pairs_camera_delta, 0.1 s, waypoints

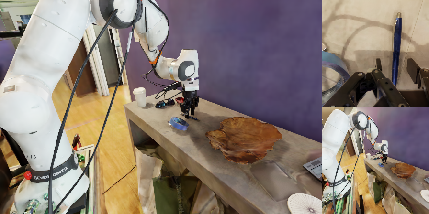R 158 43 964, 8 90 42, 71 -35 61, 44. Camera 498, -10 -89 -44

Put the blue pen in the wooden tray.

position x=+4 y=+11 z=+8 rotation rx=+0.6 ry=+0.2 rz=-1.0 grip=-1
